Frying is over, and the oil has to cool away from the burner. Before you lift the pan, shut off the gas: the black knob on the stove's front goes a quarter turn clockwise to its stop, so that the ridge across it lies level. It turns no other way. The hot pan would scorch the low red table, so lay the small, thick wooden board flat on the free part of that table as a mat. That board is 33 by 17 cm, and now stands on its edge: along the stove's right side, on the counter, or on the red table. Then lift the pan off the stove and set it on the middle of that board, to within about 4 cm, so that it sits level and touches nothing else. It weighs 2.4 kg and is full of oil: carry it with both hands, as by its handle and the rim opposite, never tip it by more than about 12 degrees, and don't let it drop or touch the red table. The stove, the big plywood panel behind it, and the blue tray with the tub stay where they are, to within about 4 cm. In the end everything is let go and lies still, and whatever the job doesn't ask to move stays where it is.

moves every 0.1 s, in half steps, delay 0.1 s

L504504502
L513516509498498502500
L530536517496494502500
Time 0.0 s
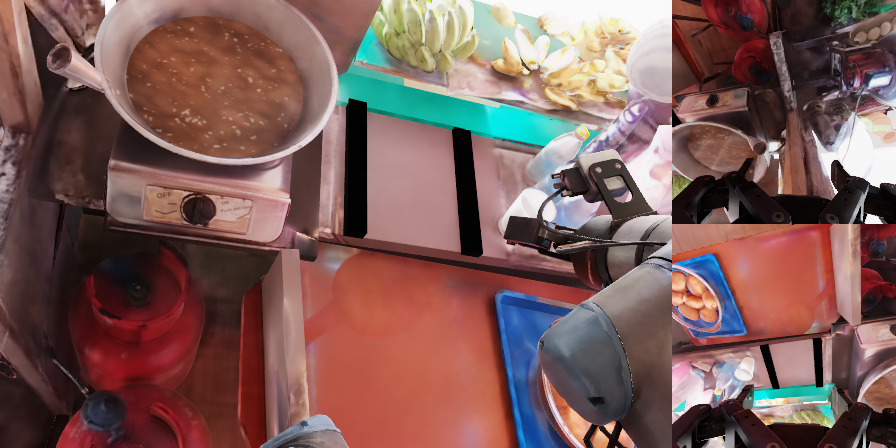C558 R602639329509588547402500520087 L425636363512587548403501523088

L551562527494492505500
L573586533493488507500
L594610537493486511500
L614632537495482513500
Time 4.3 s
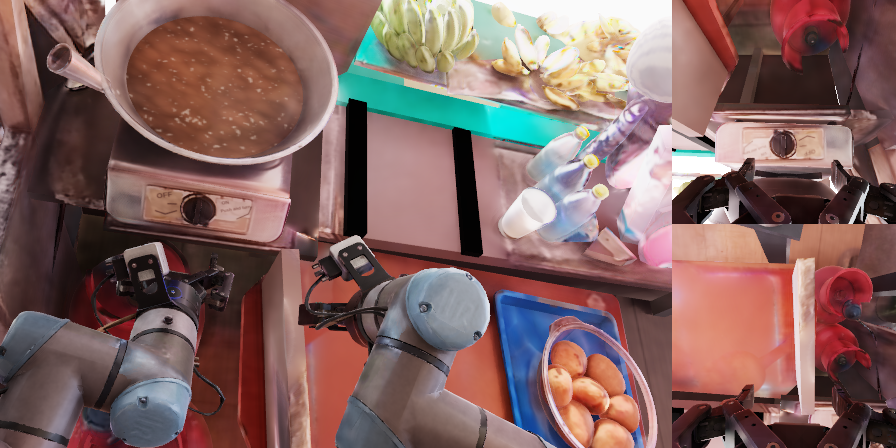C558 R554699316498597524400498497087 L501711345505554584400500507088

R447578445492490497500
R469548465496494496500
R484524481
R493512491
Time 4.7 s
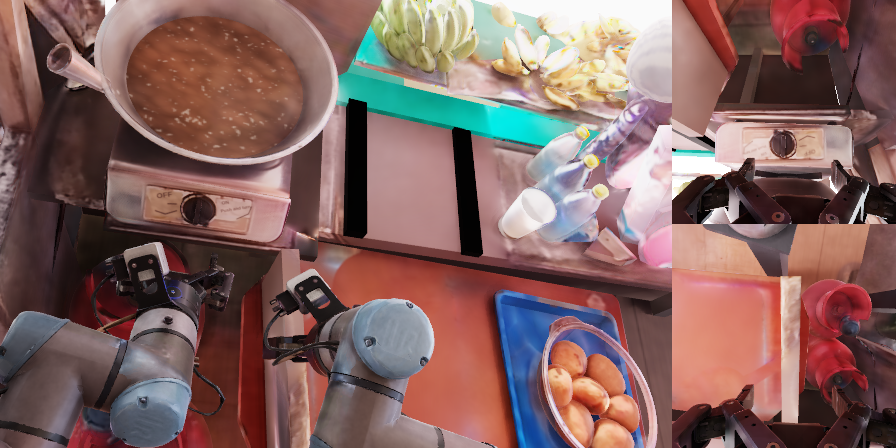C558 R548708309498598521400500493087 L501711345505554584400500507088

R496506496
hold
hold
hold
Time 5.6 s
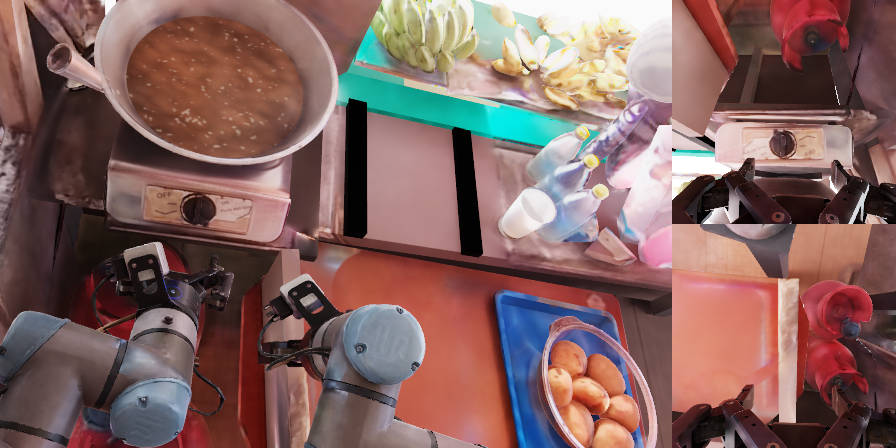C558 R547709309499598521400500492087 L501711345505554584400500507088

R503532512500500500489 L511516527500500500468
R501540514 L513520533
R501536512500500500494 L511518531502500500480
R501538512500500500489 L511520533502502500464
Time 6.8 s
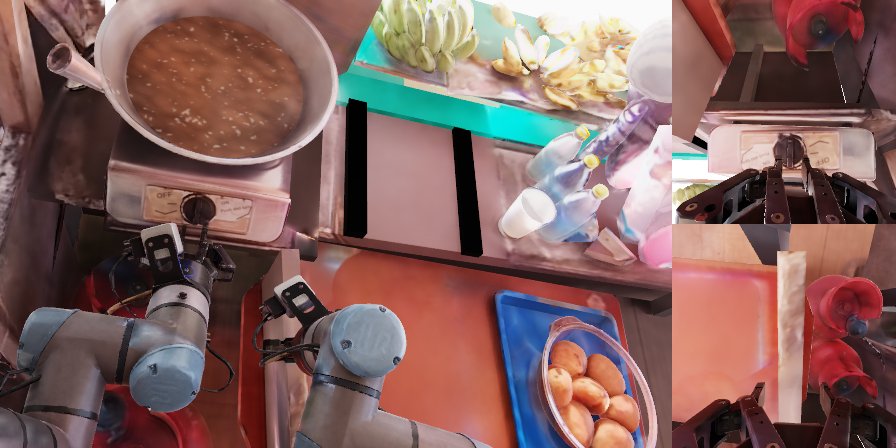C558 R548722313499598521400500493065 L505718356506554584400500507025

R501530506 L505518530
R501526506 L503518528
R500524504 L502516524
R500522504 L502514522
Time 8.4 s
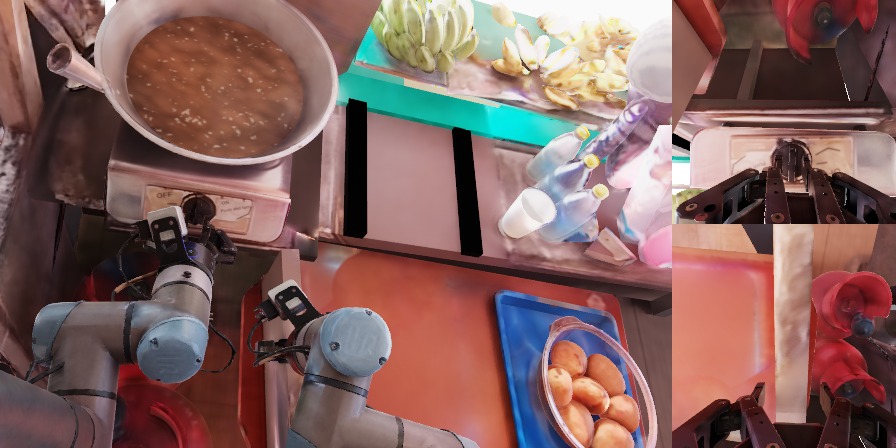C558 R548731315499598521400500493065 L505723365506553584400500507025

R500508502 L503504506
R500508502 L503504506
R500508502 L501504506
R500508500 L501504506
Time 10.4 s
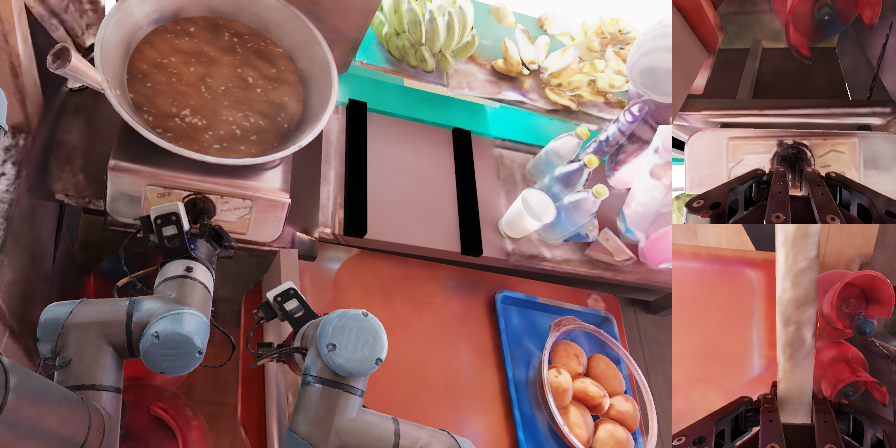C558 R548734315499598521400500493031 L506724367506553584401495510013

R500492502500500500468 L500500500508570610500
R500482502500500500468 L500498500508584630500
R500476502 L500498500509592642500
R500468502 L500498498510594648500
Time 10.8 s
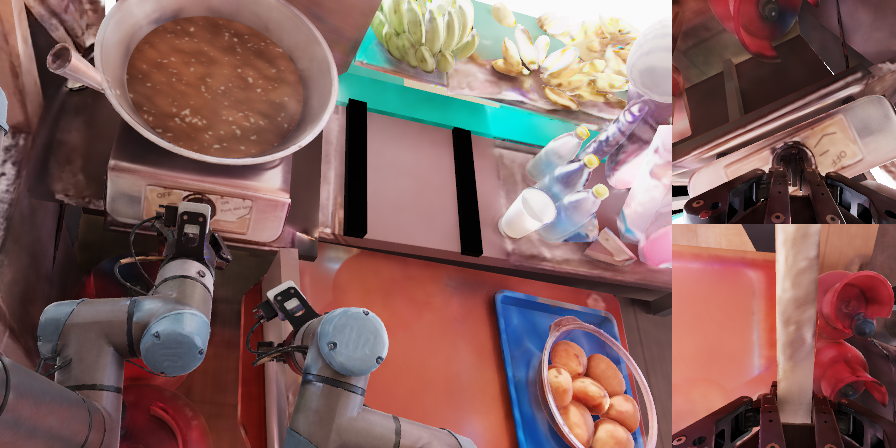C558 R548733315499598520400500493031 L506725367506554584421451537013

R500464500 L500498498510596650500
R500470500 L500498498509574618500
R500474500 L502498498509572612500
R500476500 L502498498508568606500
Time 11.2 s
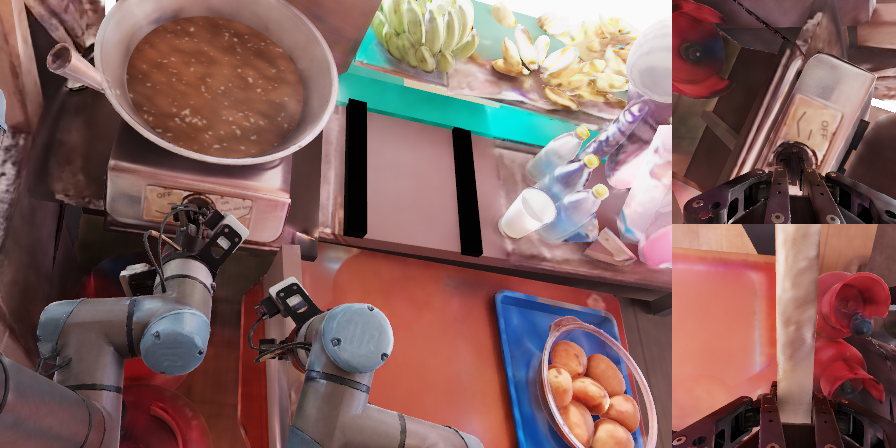C558 R548729315499598520400500493031 L506725367506554584475419553013

R500482502 L502498498507560592500
R500488502 L502498498506552580500
R500492502 L500500498503536556500
R500496502 L500500498503522534500
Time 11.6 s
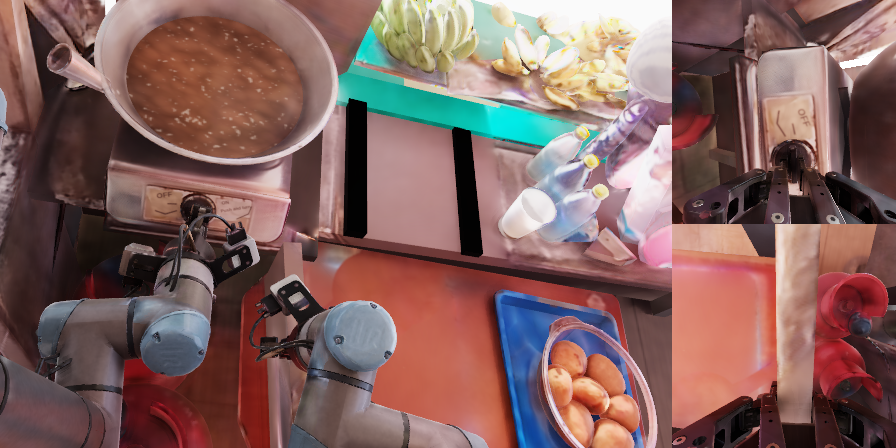C558 R548727315499598520400500493031 L506724367506554584519416552013

L500502498502512518500
L500502498501506510500
L500502498499494492500
L500502498498484476500
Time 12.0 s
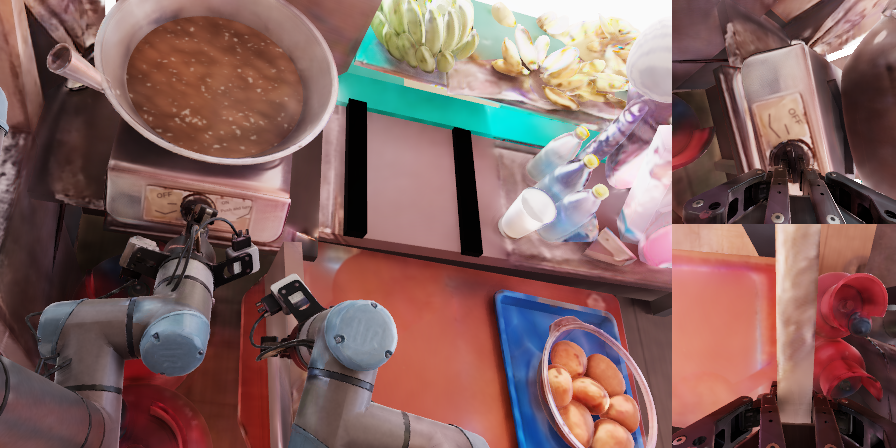C558 R548727315499598520400500493031 L506724367506553584527418550014

L499500492498484474500
L499496486498486478500
L498492482498490484500
L498492482499494490500
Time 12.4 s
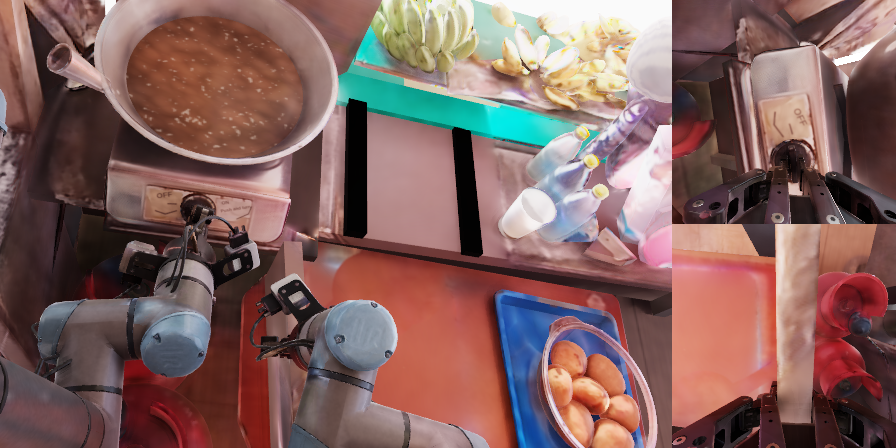C558 R548727315499598521400500493031 L506724367506553584515416552013

L498490482
L498490484
L498490484
L499490486
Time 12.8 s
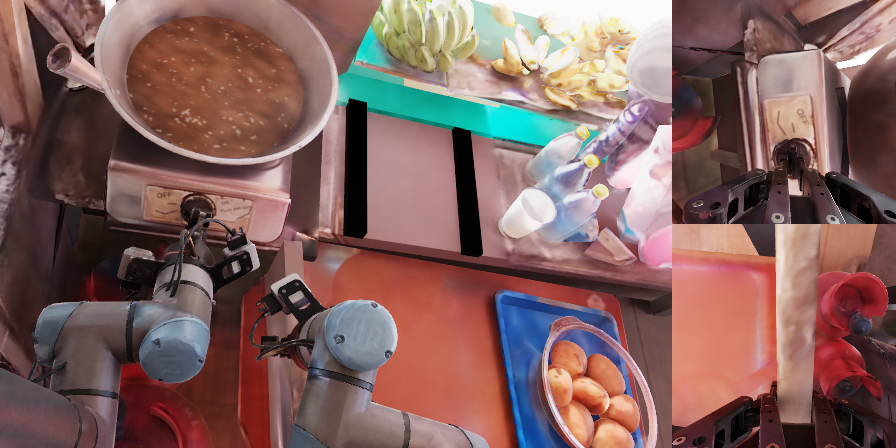C558 R548727316499598521400500493031 L506723365506554584512416553013

L499490486
L499490486
L499490488
L499492488
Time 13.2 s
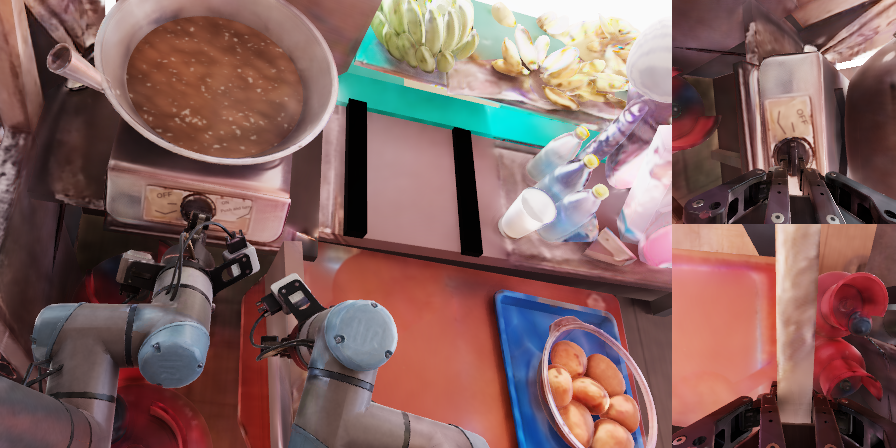C558 R548727316499598521400500493031 L506722363506554584512416553013

L499492490
L499494490
L499494490
L499494492
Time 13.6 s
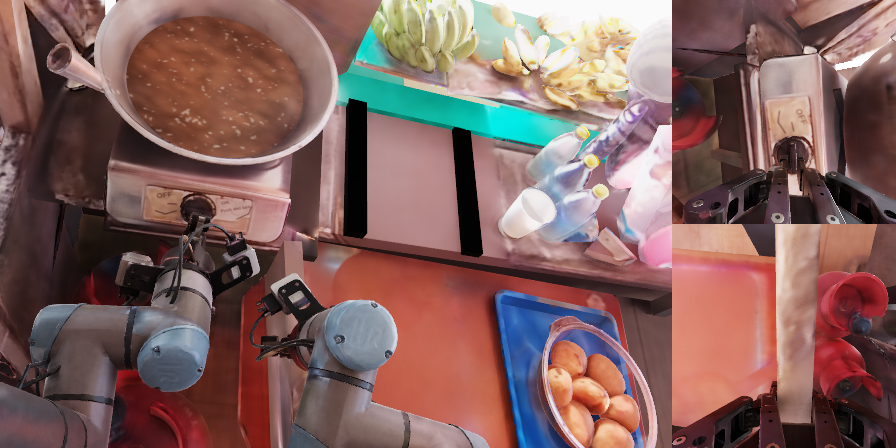C558 R548727316499598521400500493031 L506721362506554584512416553013

L499494492
L499494492
L499494492
L499494492
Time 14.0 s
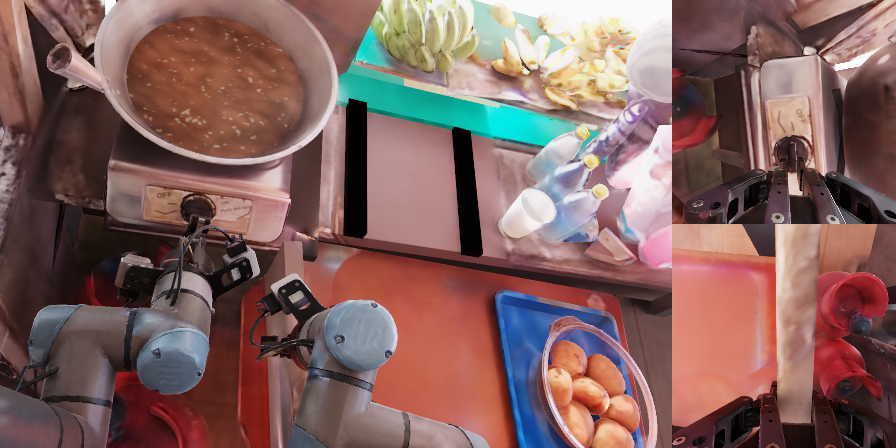C558 R548727316499598521400500493031 L506721361506554584512416553013

L499494492
L499494492
L499494492
L499496494
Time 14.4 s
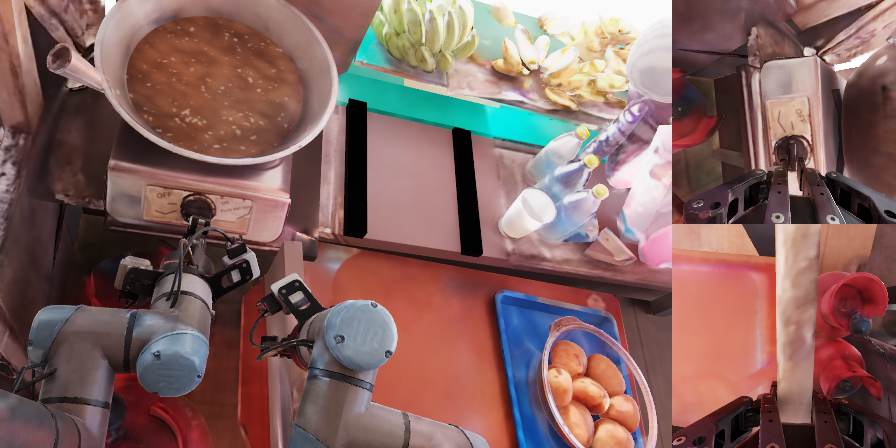C558 R548727315499598521400500493031 L506720360506554584512416553013

L500496496
L500498496
hold
hold
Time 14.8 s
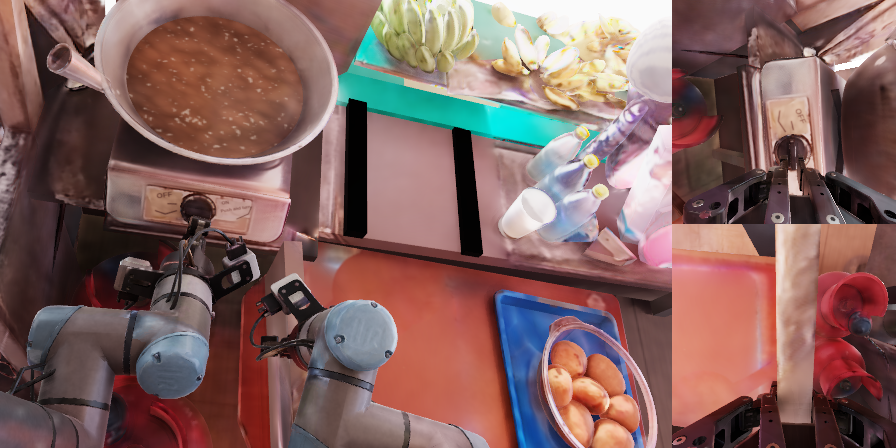C558 R548727315499598521400500493031 L506720360506554584512416553013

hold
hold
hold
hold
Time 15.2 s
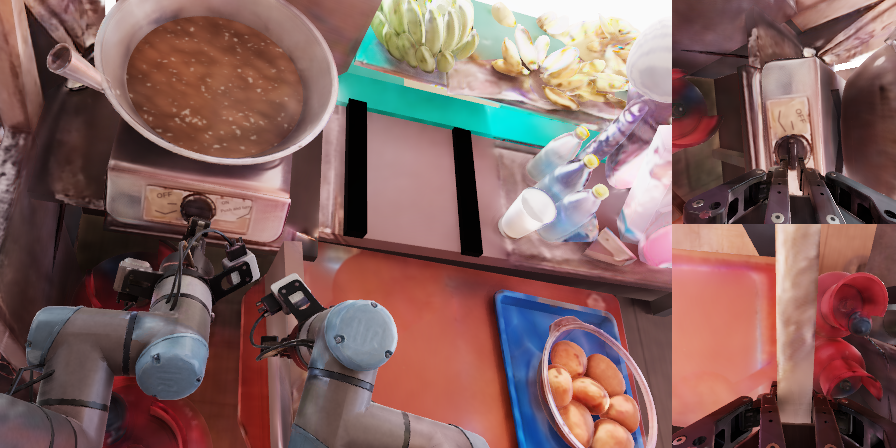C558 R548727315499598521400500493031 L505720359506553584512416552013

hold
R506500499499498506490 L499494492498500502540
R512500501499498510490 L498486482496500502540
R518500500498498516490 L497480472494498503540
R524498500498498518490 L497476464492498503540
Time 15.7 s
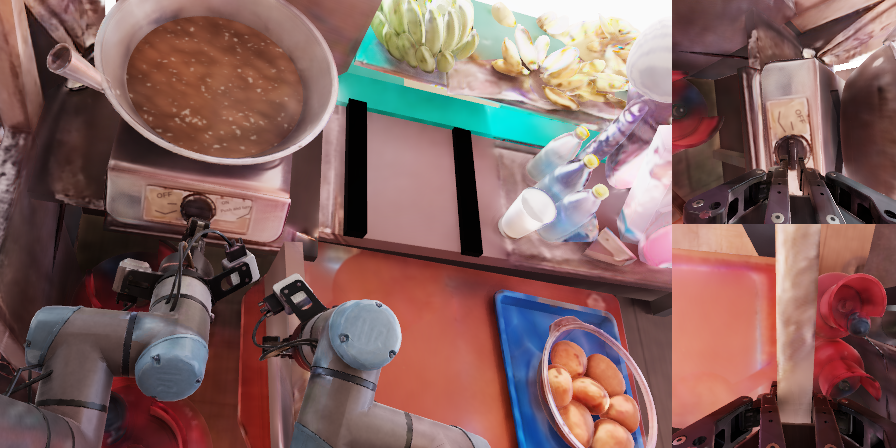C558 R549727315496598520400498492031 L505719358505554584513416553025

R526498502498496520490 L496474460492498503540
R522498502498498516490 L497478466494498503527
R522498502498496518490 L493474471494498503513
R524498502498496518490 L492470475492498503513
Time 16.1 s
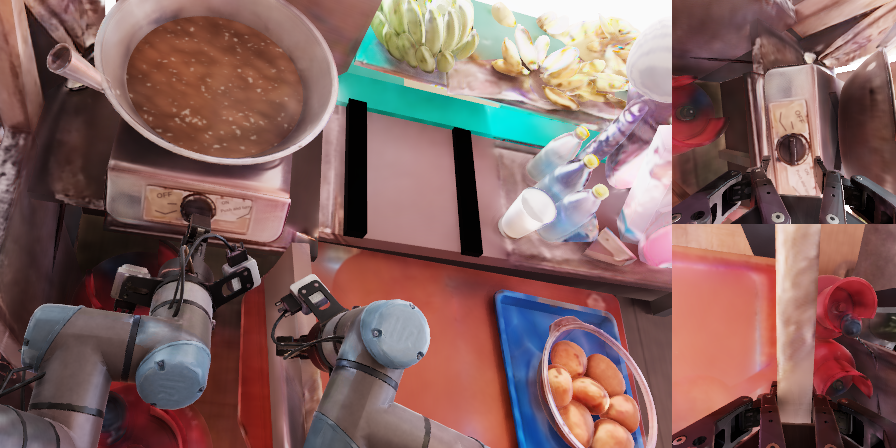C558 R551727315489598519401491491031 L505716354504556583513418555057

R526498504498496520490 L488466477492498505500
R528498503498496520490 L486462477492496505500
R528496503498498520490 L484460479490496505500
R528496503498498520490 L484458479490496505500
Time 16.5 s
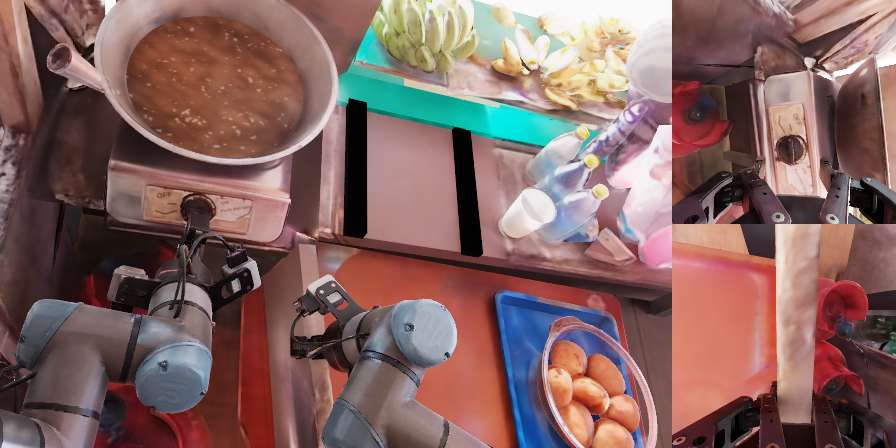C558 R554727315481597517402483490031 L503713352502559581514420558066

R522496502500498516490 L488466483492498503500
R522498502498498518490 L487466487492498503500
R524498502498496518490 L485466489492498503500
R526498502498496520490 L483462492492496503500
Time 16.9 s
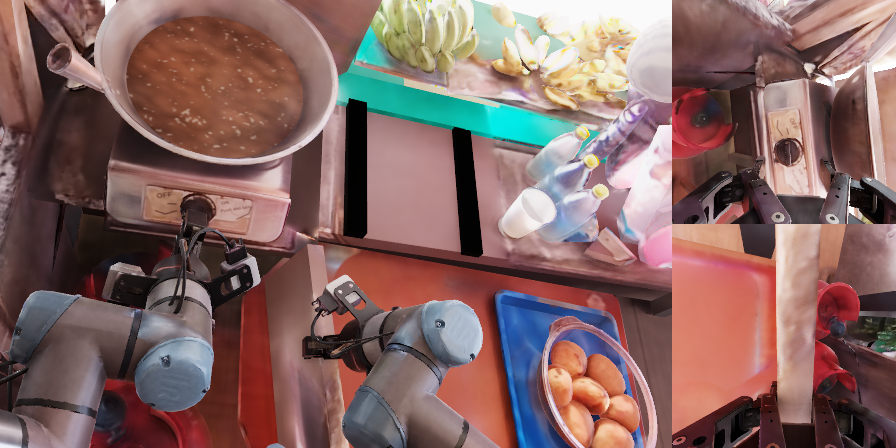C558 R557727315473595516404474489031 L501708349500562579515422561066

R528498503498496520490 L481460492492496503500
R530498503498496522490 L479458494492496503500
R530498503498496522490 L477458494492496503500
R530498503498498522490 L477456494492496505500
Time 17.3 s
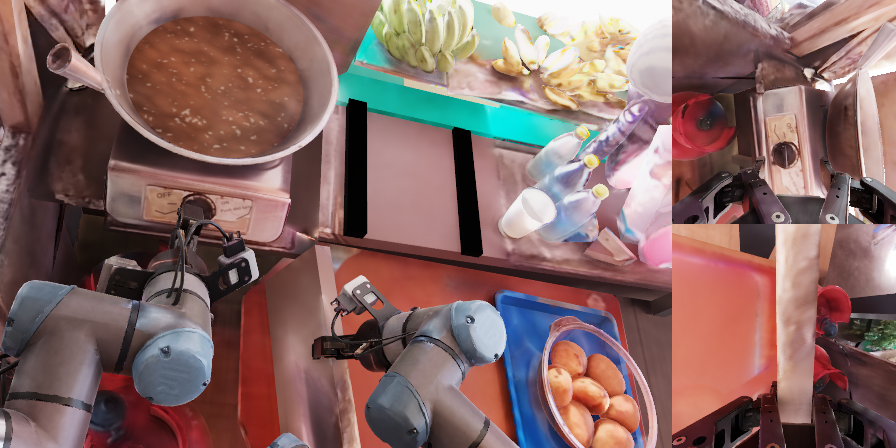C558 R561727315464592514407466488031 L499703348498564577515424564066

R530498501498498522490 L477456494492496505500
R530500501498498520490 L477456494490496505500
R530500501496496520490 L477456494490496505500
R532500503496496520490 L477456494490496503500
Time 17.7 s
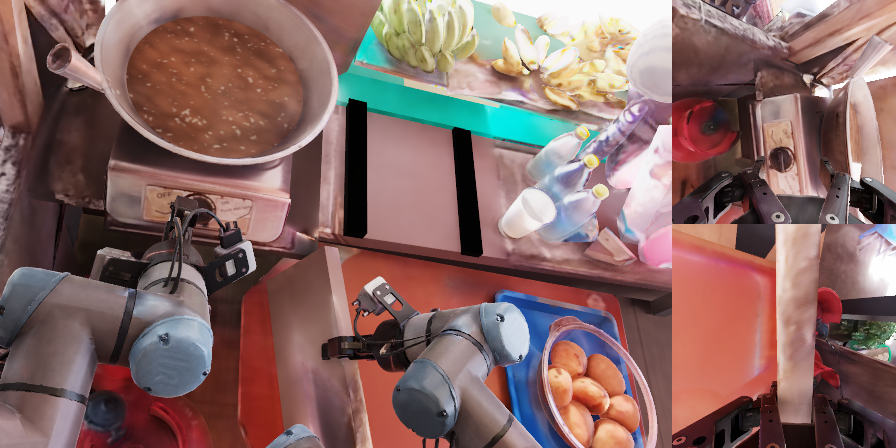C558 R564727315456589513410458487031 L496698348496567575516427566066

R532500503496496520490 L477456494490496503500
R526500504498498518490 L481462494492498503500
R530504501498498518490 L482464496492498503500
R532508503498498518490 L482464498492498503500
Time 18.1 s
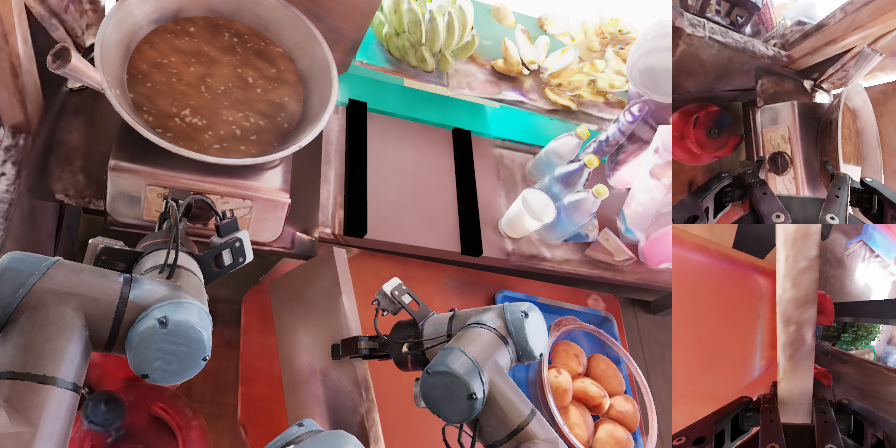C558 R568727316449585510414450486031 L494693347494569572516429569066

R538512502498498518490 L480462498492498505500
R542514502498496520490 L478462498492496505500
R544516502498496520490 L478460498492496505500
R544516502498496520490 L478460498492496505500
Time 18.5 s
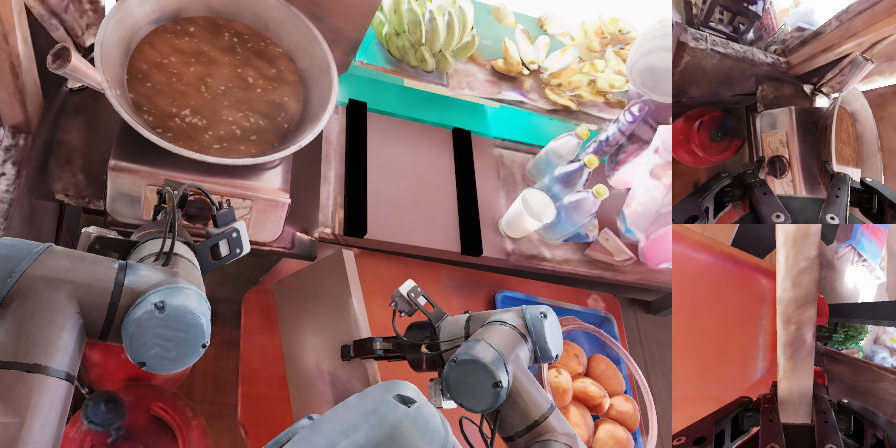C558 R572728316443582509418445486031 L492689347492571570516431571066

R540514502498498518490 L480464500492496503500
R540516502498498516490 L480466502492498503500
R540518500498498516490 L480470506492498503500
R540520500497498514490 L479470508492498503500
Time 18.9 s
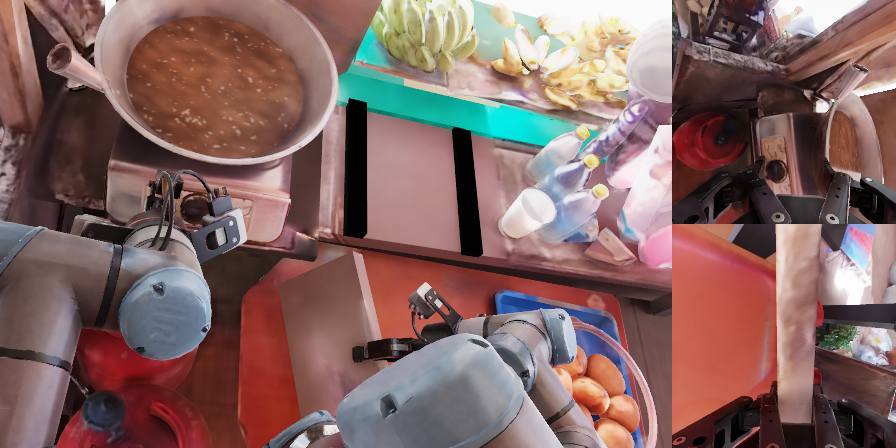C558 R577730316436577507423438486031 L489684347490573568516434574066

R542522500497498514490 L479470510492496503500
R542522500499498514490 L477470512492496505500
R542522502499498514490 L477470512492496505500
R542522502499498514490 L477470514492496505500
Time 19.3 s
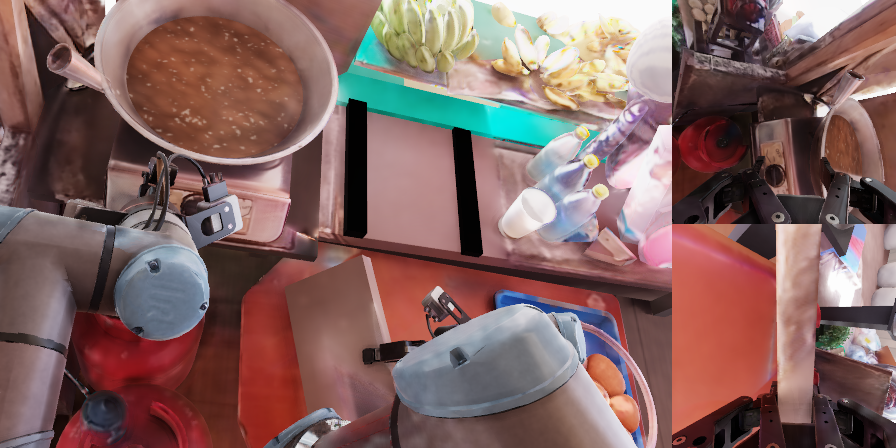C558 R582733316432573506427433485031 L486681348488575565516437576066

R542522502497498514490 L477470514492496503500
R542524500497498514490 L477472516492496503500
R542524500497498514490 L478476520492498503500
R542524500497498512490 L478478524492498503500
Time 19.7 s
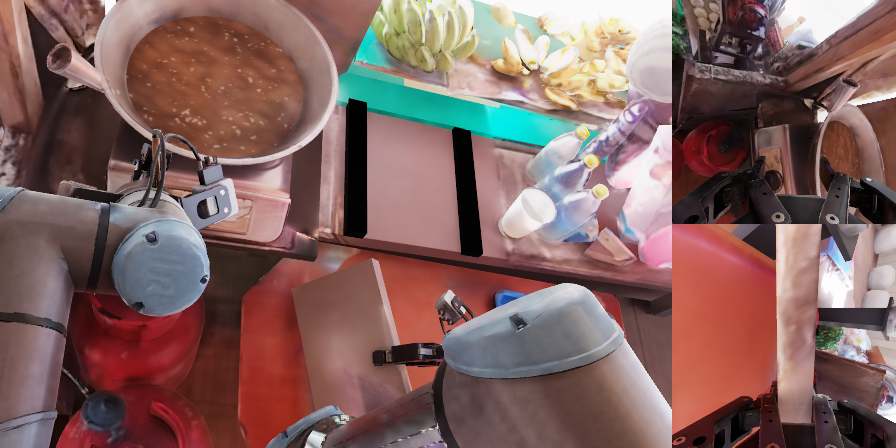C558 R587736316428569505431429485031 L483678350486577563516439578066

R542524500497498512490 L478480526490498503500
R542524500497498512490 L478480526490496503500
R540522500499498512490 L478480526492496505500
R530524501499498510490 L480484526492496505500
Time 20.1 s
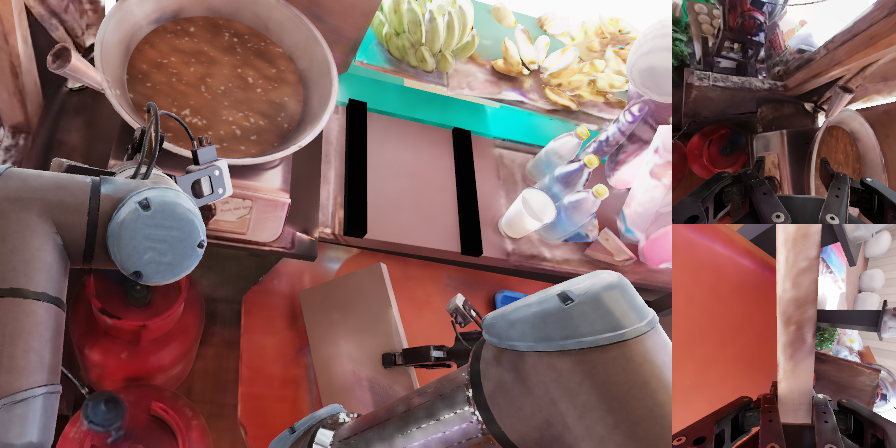C558 R593739316424565503435425486031 L481675353484579560516442580066

R520526500499498508490 L482486524494498503500
R514528501500500504517 L482490526494498503500
R512532501500500502517 L485492528494498503500
R512536503500500502538 L485492530494498503500
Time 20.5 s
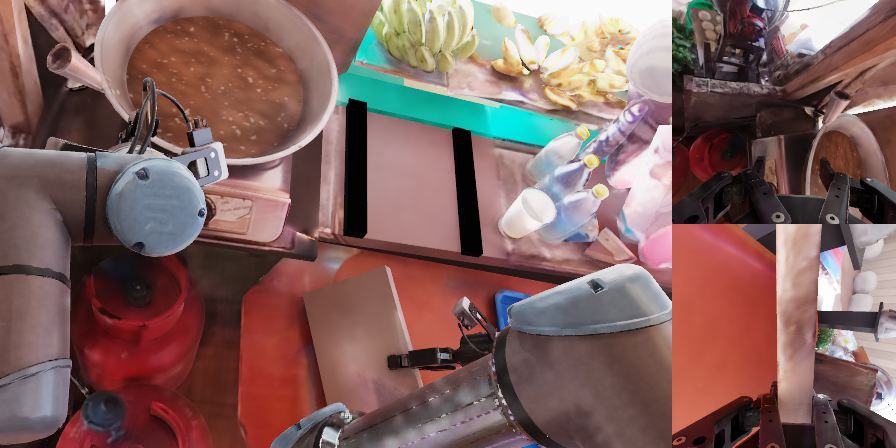C558 R595742316422563503437424485031 L478674356483580558516445582066

R514540503500500500538 L483494532494498503500
R516544502500500500538 L483494534494498503500
R518546504500500500524 L483494536494498503500
R514538503500500500513 L487496529
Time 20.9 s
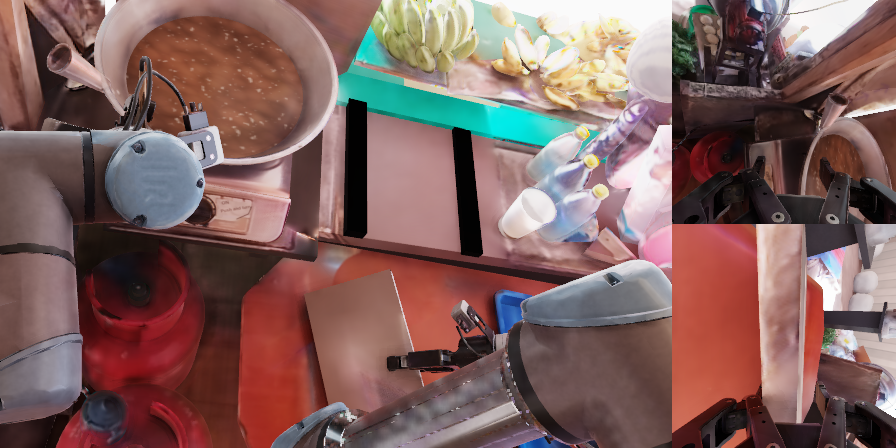C558 R597747317422563503437424485070 L476673359481581556516447583066

R514538503 L487496529496498502500
R514538503 L489498527496498502500
R516540502 L487498529494498503500
R516540502 L489498527
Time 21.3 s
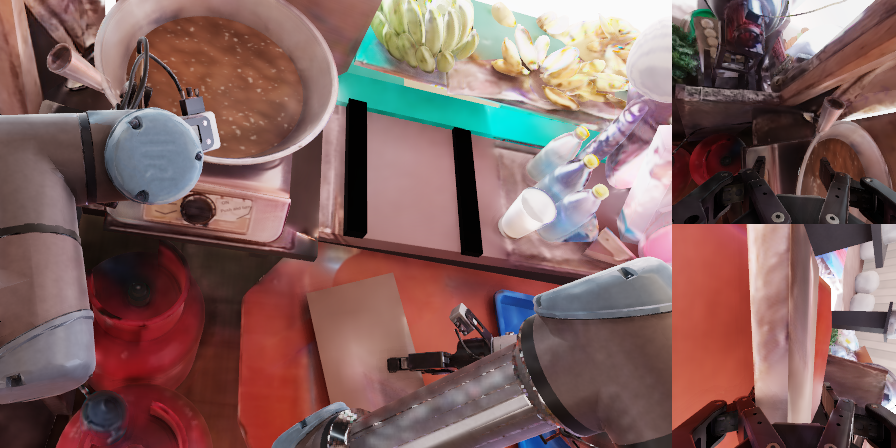C558 R599751317422563503437424485069 L474673363480582554516448584066

R514536503 L487498529
R512532503 L487498531496498502500
R518524504 L487498529
R525516506 L489498529496498502500
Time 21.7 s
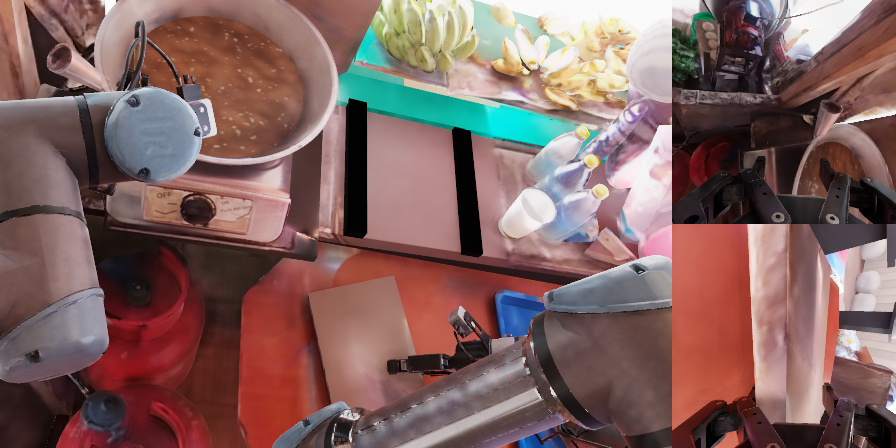C558 R600756318422563503437424485069 L473672366479582553516450585066

R535508509 L487498531494498503500
R541502510 L485498536494498503500
R533500507 L489498529
R533492507 L489498529
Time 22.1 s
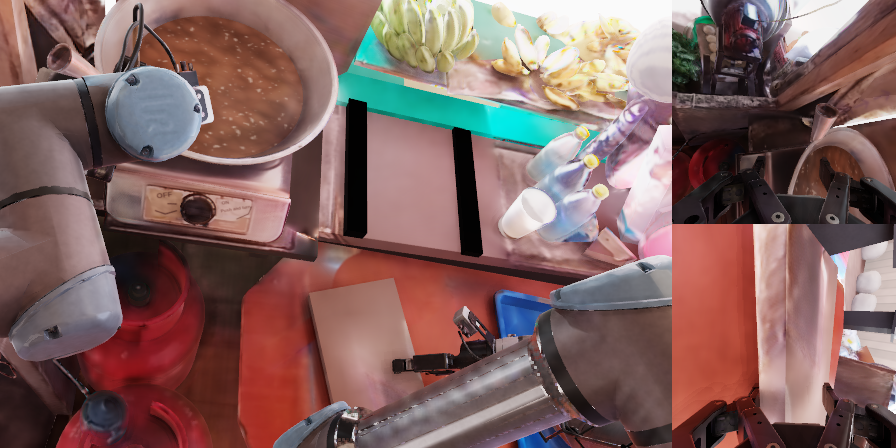C558 R604756319423563503437424485069 L471672370477583551516452586066

R531484507 L489498529496498500500
R533478507 L487498529494498501500
R527470505 L485498532494498501500
R520462504 L485498534494498503500
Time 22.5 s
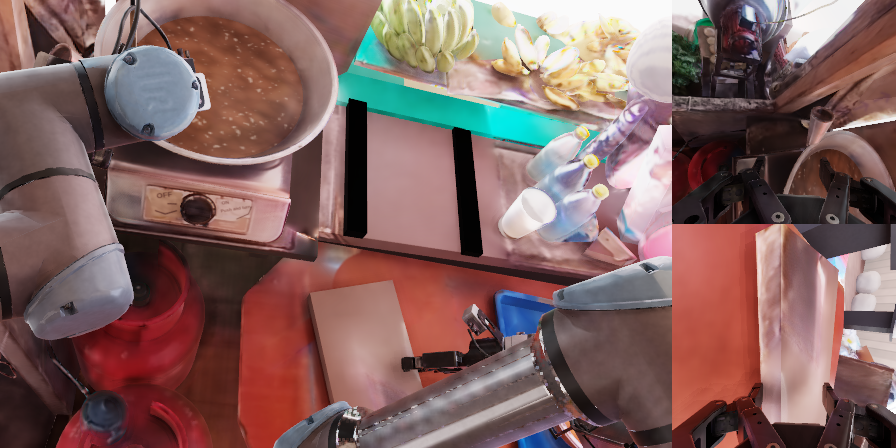C558 R608755320422563503437423485070 L469672373477584549516453587066

R514456503 L485498536494498503500
R508452501 L485498536494498503500
R506452501 L485498536
R504454500 L487498533
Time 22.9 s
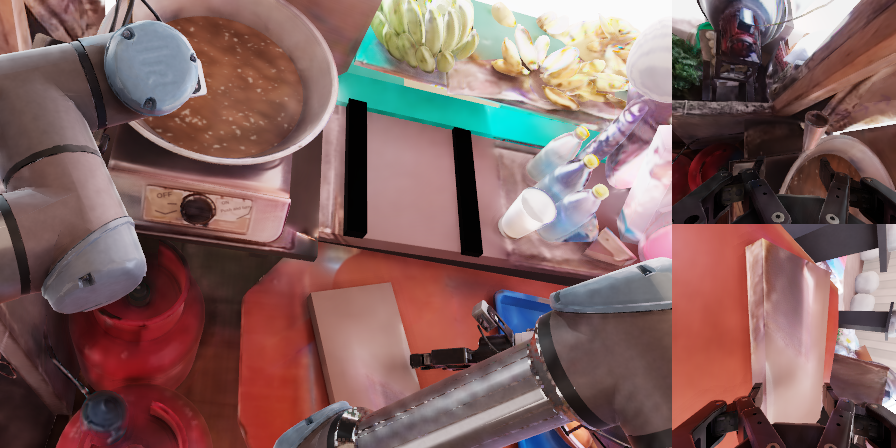C558 R609750320422563503437423485070 L468672377475585547516456588066

R504460500 L489498527496498502500
R502464500500500500474 L488498525
R500468498500500500474 L490498523
R498470498500500500474 L490500521496498500500
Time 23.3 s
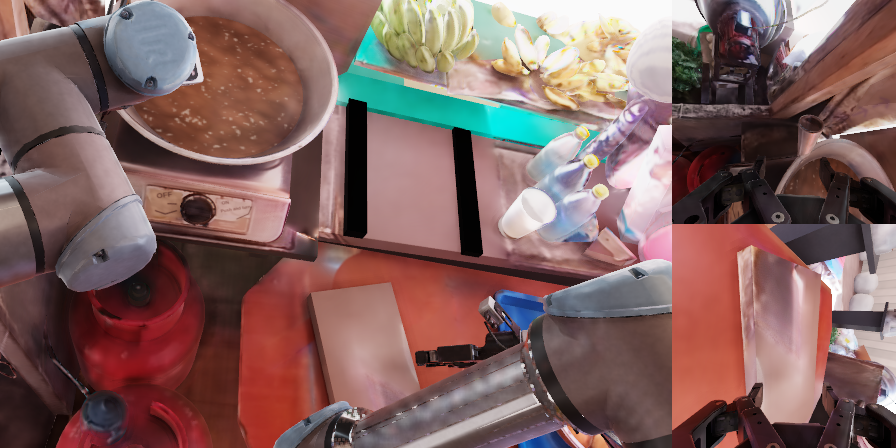C558 R609745320422563503437423485070 L466672380474585546515457589066

R496472498 L492500521
R496474498500500500482 L494500519
R496476498 L494500519496498500500
R496478498 L494498517
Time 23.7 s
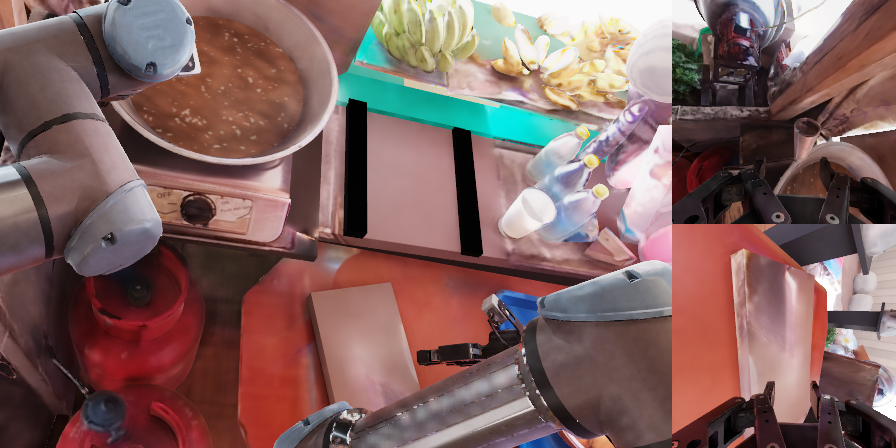C558 R609742320422563503437423485043 L465672383474586545515458589066

R496480498 L495498515
R496482498 L495498513
R496484498 L495500511
R496486500 L495500511
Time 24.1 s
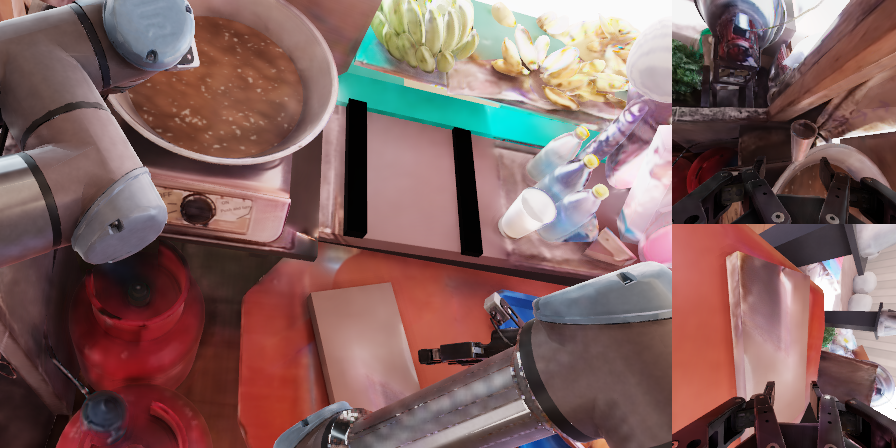C558 R609740320422563503437423485043 L464671384474586544515459590066

R496488500 L497500510
R496488500 L497500510498500502500
R496488500 L499500508
R496490500 L499500508
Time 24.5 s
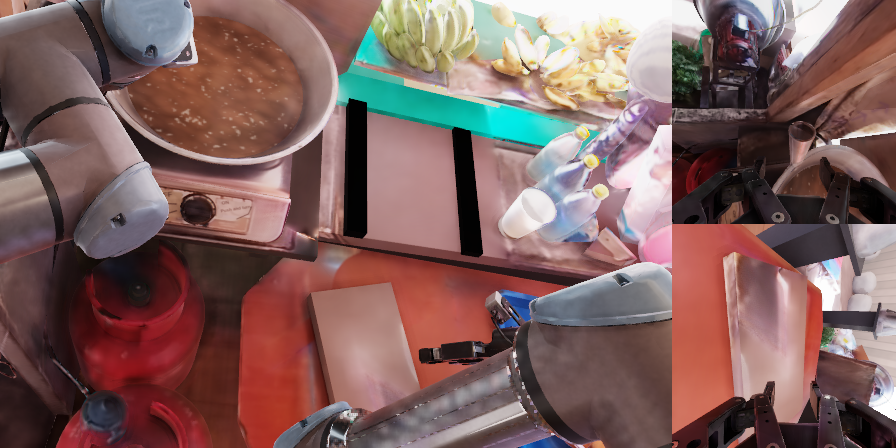C558 R608738319422563503437423485043 L464671385473586543515459590066

R496490500 L497500508
R496490500 L497500508
R496490498 L497500508
R496490498 L499500506
